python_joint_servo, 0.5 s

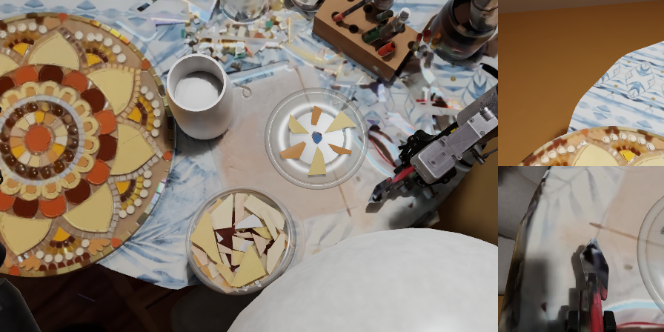R joints -68 66 26 -115 6 -11 54, 146 -277 46, -3 60 -80, 100 6 1, 21. L joints -16 19 8 -103 -28 60 8, 563 233 178, 79 -12 -60, -14 -99 1, 69. Camera 165 15 1019, 13 -9 -99, -56 -83 0
right.servo_j([-1.193, 1.151, 0.461, -2.009, 0.111, -0.190, 0.937])
right.gripper.move(0.021)
left.servo_j([-0.277, 0.329, 0.146, -1.789, -0.493, 1.053, 0.133])
left.gripper.move(0.069)

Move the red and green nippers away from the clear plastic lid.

right.servo_j([-1.127, 1.157, 0.458, -1.709, 0.209, -0.361, 0.983])
right.gripper.move(0.000)
